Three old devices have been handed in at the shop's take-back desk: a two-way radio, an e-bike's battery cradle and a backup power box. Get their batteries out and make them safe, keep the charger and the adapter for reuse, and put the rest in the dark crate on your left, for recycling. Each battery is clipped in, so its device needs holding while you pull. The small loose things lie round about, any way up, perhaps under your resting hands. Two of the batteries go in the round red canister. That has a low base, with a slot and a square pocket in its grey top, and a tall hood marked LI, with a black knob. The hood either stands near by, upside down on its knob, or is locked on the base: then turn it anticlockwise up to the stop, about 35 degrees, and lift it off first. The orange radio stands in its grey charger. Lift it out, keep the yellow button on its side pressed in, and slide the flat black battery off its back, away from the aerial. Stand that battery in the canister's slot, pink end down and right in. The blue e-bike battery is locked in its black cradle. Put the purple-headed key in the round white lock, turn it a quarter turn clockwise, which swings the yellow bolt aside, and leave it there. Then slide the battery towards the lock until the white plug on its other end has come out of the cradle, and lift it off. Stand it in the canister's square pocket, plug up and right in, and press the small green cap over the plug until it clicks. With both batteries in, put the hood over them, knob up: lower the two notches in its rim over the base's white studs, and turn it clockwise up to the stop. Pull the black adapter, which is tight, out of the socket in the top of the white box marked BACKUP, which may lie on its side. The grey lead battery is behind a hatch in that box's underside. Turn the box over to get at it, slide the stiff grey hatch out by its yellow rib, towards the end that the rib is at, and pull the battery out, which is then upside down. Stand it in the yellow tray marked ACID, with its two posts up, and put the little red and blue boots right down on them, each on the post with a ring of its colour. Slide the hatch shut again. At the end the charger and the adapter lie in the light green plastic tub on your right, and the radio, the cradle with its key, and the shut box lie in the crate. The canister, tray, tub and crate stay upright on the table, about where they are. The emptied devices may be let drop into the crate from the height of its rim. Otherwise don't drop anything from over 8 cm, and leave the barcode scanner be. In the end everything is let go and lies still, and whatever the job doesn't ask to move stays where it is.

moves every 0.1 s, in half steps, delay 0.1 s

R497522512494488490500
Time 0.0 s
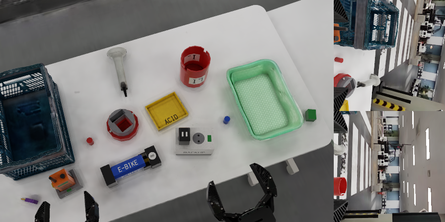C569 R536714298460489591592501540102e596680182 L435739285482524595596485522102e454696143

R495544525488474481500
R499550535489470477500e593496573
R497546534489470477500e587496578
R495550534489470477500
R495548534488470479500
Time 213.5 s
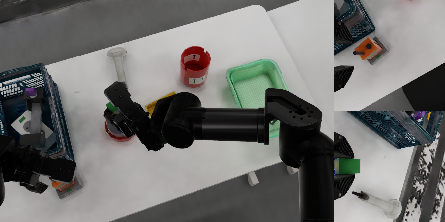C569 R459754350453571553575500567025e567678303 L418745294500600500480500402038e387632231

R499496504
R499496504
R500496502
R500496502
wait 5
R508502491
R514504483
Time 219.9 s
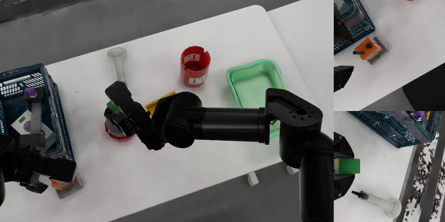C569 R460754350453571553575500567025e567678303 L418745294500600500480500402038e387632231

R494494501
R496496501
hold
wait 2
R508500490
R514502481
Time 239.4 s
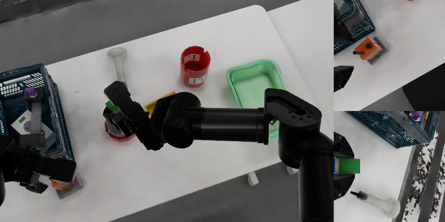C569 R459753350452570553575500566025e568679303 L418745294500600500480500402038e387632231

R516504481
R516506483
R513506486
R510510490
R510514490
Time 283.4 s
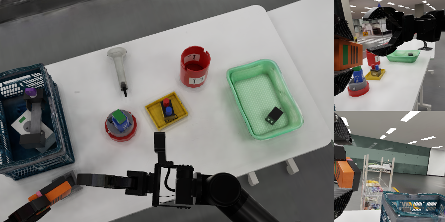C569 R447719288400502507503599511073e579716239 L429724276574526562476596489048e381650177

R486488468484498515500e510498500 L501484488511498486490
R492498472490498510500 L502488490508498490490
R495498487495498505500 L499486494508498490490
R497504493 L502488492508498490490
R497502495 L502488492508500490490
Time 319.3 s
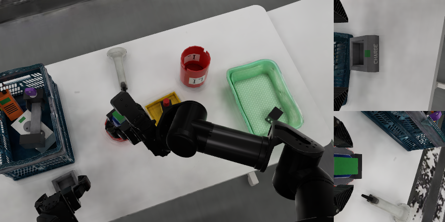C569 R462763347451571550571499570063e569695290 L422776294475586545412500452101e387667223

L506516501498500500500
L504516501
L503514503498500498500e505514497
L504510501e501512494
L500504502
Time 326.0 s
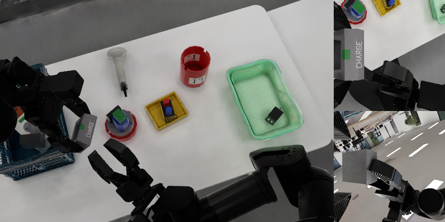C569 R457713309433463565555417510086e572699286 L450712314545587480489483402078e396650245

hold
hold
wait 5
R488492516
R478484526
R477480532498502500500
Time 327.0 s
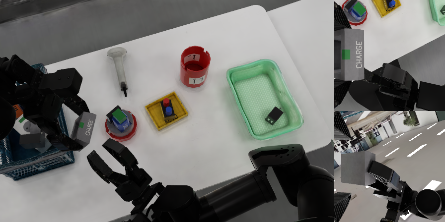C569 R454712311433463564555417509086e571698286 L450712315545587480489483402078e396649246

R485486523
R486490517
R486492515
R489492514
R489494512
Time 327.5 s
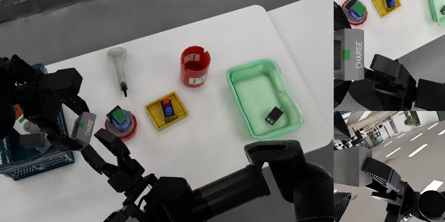C569 R451709315433464565555417510086e568697288 L450712315545587480489483402078e396649246

R489494512
R489494512
R489494512
R494496509500500500460
R499498506500500500460
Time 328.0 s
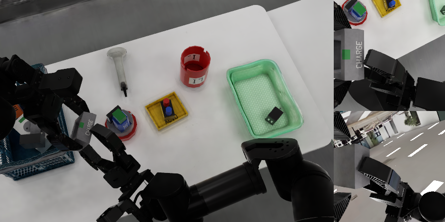C569 R448708317433463564555417510081e567697289 L450712315545587480489483402078e396649246

R500500502500500498460e506506493
R502502502500500498460
R502502502498500500460
R502502502498500500460
hold
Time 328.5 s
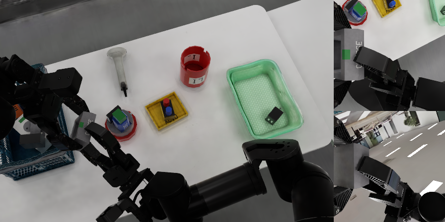C569 R448708318433464564554417510064e567697288 L450712315545587480490483402078e396649246

hold
hold
hold
hold
L500500498500500500524
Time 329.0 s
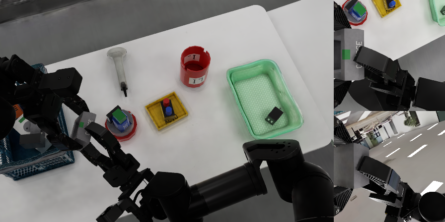C569 R448708318432464564554417510064e567697288 L450712315545587480490483402078e396649246

L500500498500500500524
L500500498500500500521
R498498498 L498500502500498500511
R499496496
R499496496
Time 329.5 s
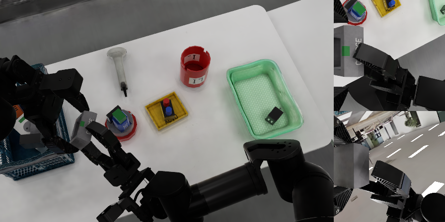C569 R449708318433464565554416510064e568697288 L450712314545587480489483402101e396649246

R499498496
hold
L489476506
L475452511
L470436518
L470436518
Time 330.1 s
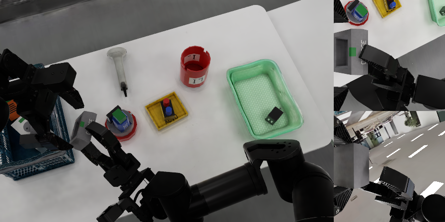C569 R449708318433464565554416510064e568697288 L446705316545587480490482402101e396647246

L483462511
L495486505
hold
hold
R524512513496502489490
R548524525490504479490
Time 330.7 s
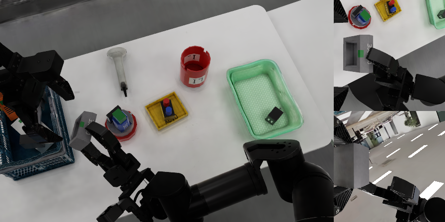C569 R450709318432467565552415511064e570696289 L444700317545587480490483402101e396644246

R553524530490504479490
R551520527490504479490
R557524531489504475490
R551520527491504477490
R551518527490502479490
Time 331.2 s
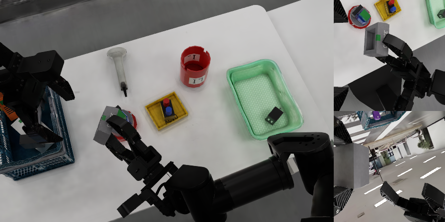C569 R463716325430488570534408518064e583690291 L444700317545587480490483402101e396644246

R557524529489502477490
R553520530491504477490e548474496
R551520527491504477490e542476495
R559522531489506477490
R555520530490504479490
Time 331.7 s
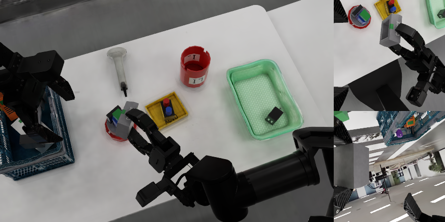C569 R477724332431511572515405528064e594682291 L444700317545587480490483402101e396644246

R551516529492504480490
R557524531489504475490
R553520528491504477490
R553518530492504478490
R559524531489504475490
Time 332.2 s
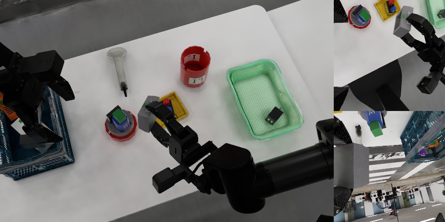C569 R490730338437530571497407537064e602673291 L444700317545587480490483402101e396644246

R554520532490504479490
R552518532492504480490
R559524531489504475490
R557518531491504477490
R554516532492504478490e518482492
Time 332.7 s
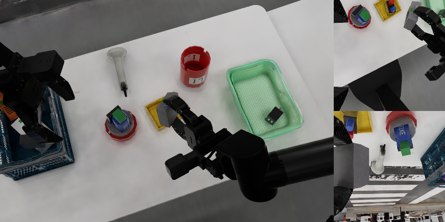C569 R504737344447549569480414546064e607666291 L444700317545587480490483402101e396644246

R558524533491504476490e516484493
R558520533492506480490
R558518535492506478490
R560524533489506475490
R556520533491506477490
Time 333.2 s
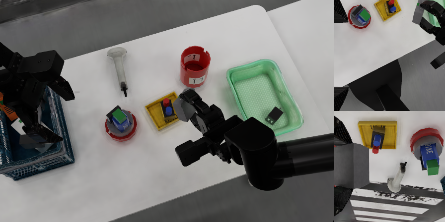C569 R517744350461566564464425555064e609661291 L444700317545587480490483402101e396644246

R558518535492504478490
R562522534491504476490
R560520533491506477490
R558520533490506479490
R560522535491504477490e497496503
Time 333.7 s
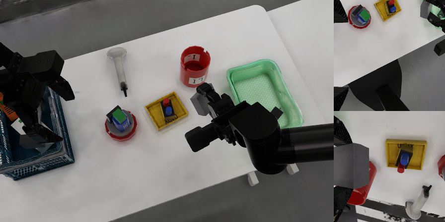C569 R530750357477578558453439563064e609658292 L444700317545587480490483402101e396644246

R556520533492504478490
R554520532491504477490
R559524531489504475490
R556518535492506478490
R555520530491506477490
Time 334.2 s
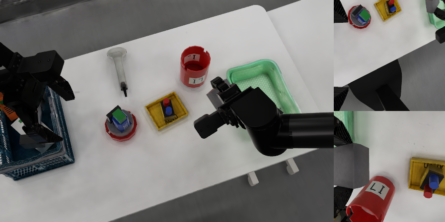C569 R545756363496586551443456570064e606657295 L444700317545587480490483402101e396644246

R560524533489504475490
R556518533491504477490
R558518533491506477490
R560522533491504476490e477510513
R559520531492504478490e479512510
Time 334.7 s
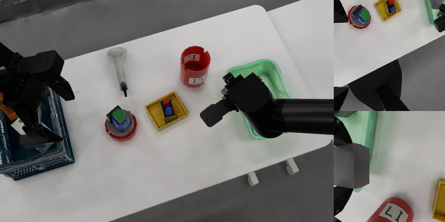C569 R558762370515589542438475574064e600657299 L444700317545587480490483402101e396644246

R560524527490506479490
R561524532489506475490
R559520529491506477490
R552532524492504482490
R551548521492506482490
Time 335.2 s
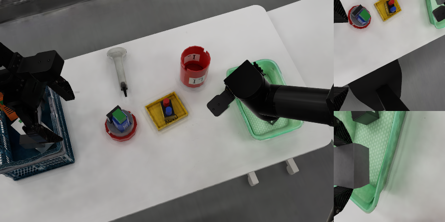C569 R570769377532588534437493577064e591661303 L444700317545587480490483402101e396644246

R542542513493504484490
R525548507496504491490
R514562503
R505548497
R507528497
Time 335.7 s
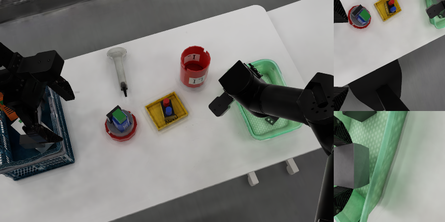C569 R575782378539587530438501578064e582668304 L444700317545587480490483402101e396644246

R505520503
R502516500500500500514
R504504501500502500514
R503498503502502500512
R502498500500502500506
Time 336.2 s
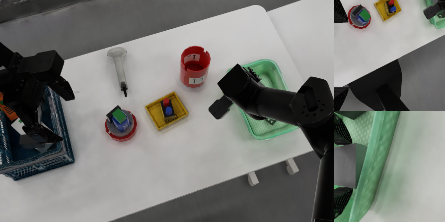C569 R575785379539587531438500579075e579671304 L444700317545587480490483402101e396644246

hold
hold
hold
hold
R493480494
R485460486
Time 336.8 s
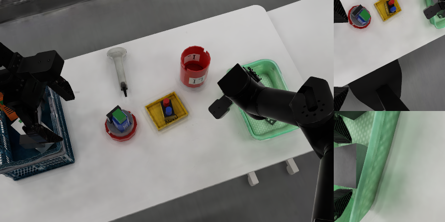C569 R575784378540587529439501579076e580670304 L444700317545587480490483402101e396644246

R476450487e537472498
R477450485e535476497
R482472490
R490490498
hold
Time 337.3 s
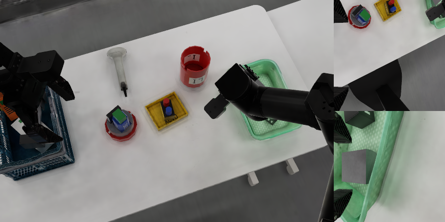C569 R571776375539587530439501579076e586665304 L444700317545587480490483402101e396644246

hold
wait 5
R476466487500486500525
R451434473500472500525
R428424474502464502520
R421428479500464502508
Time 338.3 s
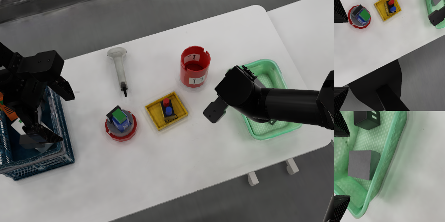C569 R563765372534587537427500568100e590660303 L444700317545587480490483402101e396644246

R426446494500468502500
R428462511500470500500
R444476513500476500500
R440482520500476500500e482498508
R438488530500476500500
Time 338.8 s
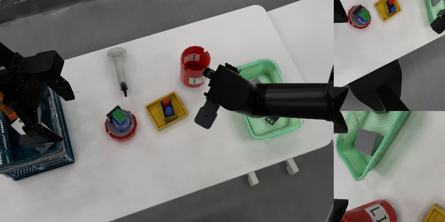C569 R547755373524587543412500548102e590654305 L444700317545587480490483402101e396644246

R436490531500478500500
R439496536500480500500
R439500544502480500500
R446502544502482500500
R467502528500490500500
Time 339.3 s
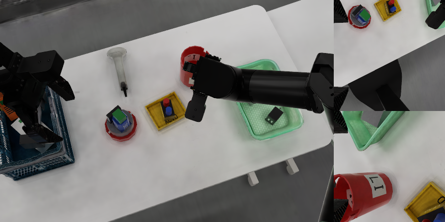C569 R532755382515587547405500531102e581654308 L444700317545587480490483402101e396644246

R475502523500492500500
R473506523500490500500
R473506521500492500500
R480506516500494500500
R483508511
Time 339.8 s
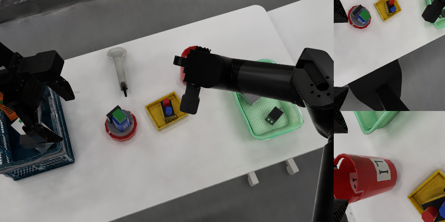C569 R526755388512587549403500524102e574654310 L444700317545587480490483402101e396644246

R486508509498496500500
R486508507498494500500
R488506508e490512500
R488508508500496500500e490512500
R487508505
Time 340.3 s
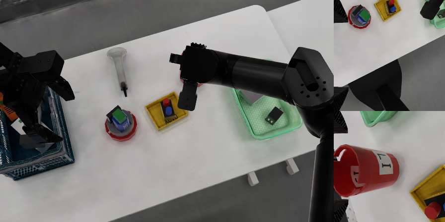C569 R523756390511587549402500521102e571656310 L444700317545587480490483402101e396644246

R491504502
R497504497
R497506497
R497506497
R497504495
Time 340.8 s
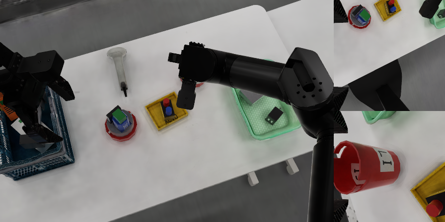C569 R522756391511586549402500521102e570656310 L444700317545587480490483402101e396644246

R497504495
R497504497
hold
hold
hold
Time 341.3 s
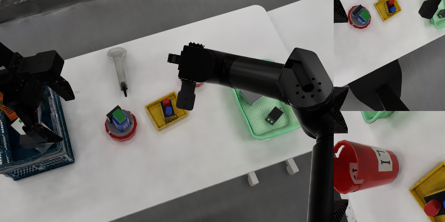C569 R522757391510587549402500521101e568657310 L444700317545587480490483402101e396644246

hold
R502516511
R504530521
R508534522
R511524517
R508520512
R506518510
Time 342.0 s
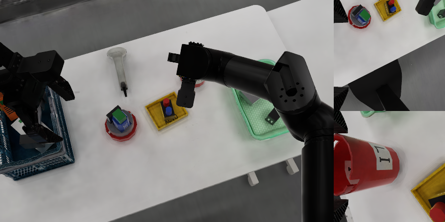C569 R522763395510587549402500520101e563661310 L444700317545587480490483402101e396644246

R507518508
R507516508
R507514508
R505514507
R507514508
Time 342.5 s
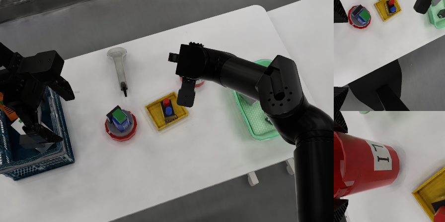C569 R523766397510587549402500520101e560664309 L444700317545587480490483402101e396644246

R505508503500500500460
R504504501500500500460
R504500501500500500460
R504500501500500498460
R504500499500500498460
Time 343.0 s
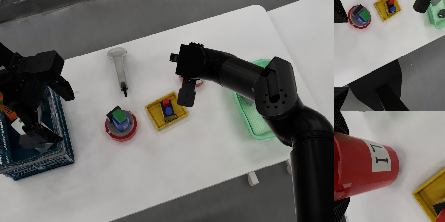C569 R523767397510587549402499520095e558665309 L444700317545587480490483402101e396644246

R504500499500500498460
hold
hold
hold
hold
R502470500 L515512507506496489480
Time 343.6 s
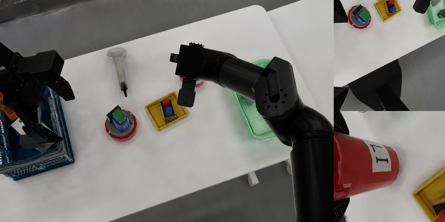C569 R523767397510587549402500520095e560663309 L444700317545587480490483402101e396645246

R502440500 L530522513513492478480
R494440509 L521522507508492483483
R476448489502500517490 L523520505508492483492
R472450461498498528490 L532522513511490478500
R477456466499498524490 L523522507508494481500
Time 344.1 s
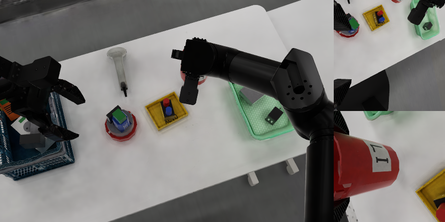C569 R523757392504588547402494520095e570657310 L451705321560580493496494400081e394651242

R466456466500498527490 L525520507510494482500
R461456453499496533490 L530522513513490476500
R472462461500498527490 L523522505508492481500
R470458461500498527490 L523522505508494483500
R463454453499496533490 L530520513513492478500
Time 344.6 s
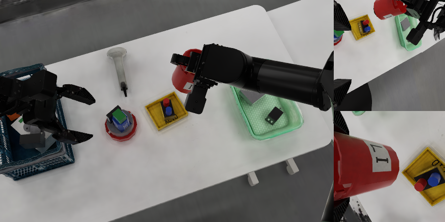C569 R518749382484587546406473519095e588653306 L458709324572569504501504400081e392659237

R473460464500498527490e555502475 L523524507508492481500
R471460463500498527490e551506472 L523524507508492481500
R468456450499498533490 L530520513511490478500
R476464460500500527490 L521524507508492481500
R474464460500498527490 L521524509508492481500
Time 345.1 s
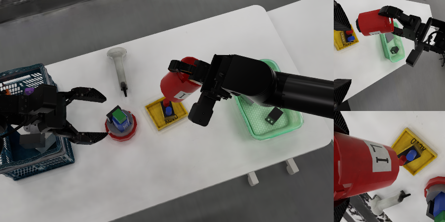C569 R513741370464582545414452518095e601653299 L465715326583554515510512401081e392668234

R469456452499498533490 L526522514511490478500
R477462462498498526490 L523524507508492481500
R476462460498498526490 L510514502502496492500
R471456453499498533490
R476464460500498527490 L497496503
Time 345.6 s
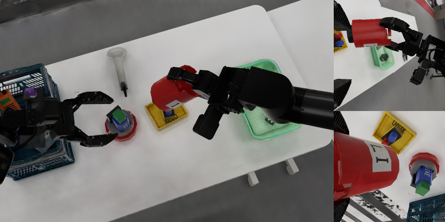C569 R508732359444571543429432518095e610653292 L469719328587544521516516403081e394674232

R478464458501498525490 L498498502
R473454453500498531490
R478462460498498526490
R479466463499498524490
R478462460500500527490
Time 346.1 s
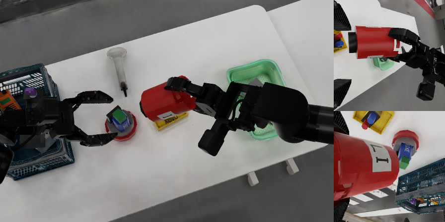C569 R503725348429557541445419518095e617652285 L469718328587544522516516403081e394674232

R478464458499498524490
R487478477499498514490
R489482483499500512490
R488478481501500515490
R488480479501500515490
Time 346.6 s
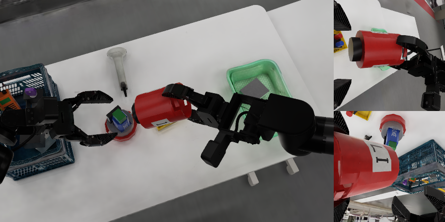C569 R500720341421547540457412519095e620652282 L468718328587544522516516403081e394674232

R491484486499500512490
R492486488500500508490
R492486488500498508490
R492484490500498508490
R492486490500500508490
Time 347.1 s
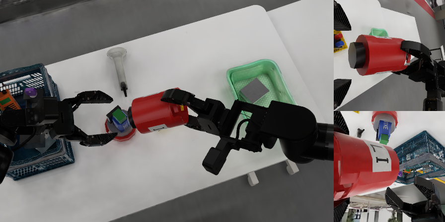C569 R498717337418541539463409519095e621652280 L468718328587544522516516403081e394674232

R491486492500500508490
R495490495
R498492502
R498492502
R498492502
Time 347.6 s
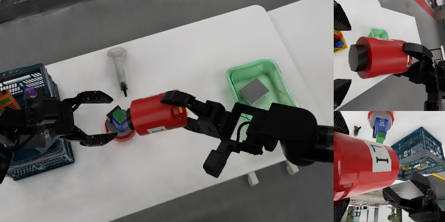C569 R498716336416539539466408519095e621652280 L468718328587544522516516403081e394674232

R497492503
R495494503
R498494502
R498496502
R498496502
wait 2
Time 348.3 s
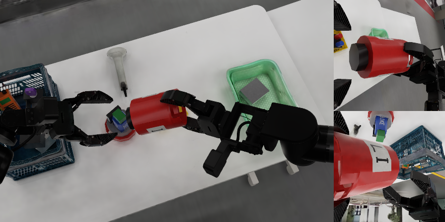C569 R498716336416538539466408519095e621652280 L468718328587544522516516403081e394674232

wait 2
L518510502
L532520503502498498500
L536524502
L527518498
L522510501
L520510502
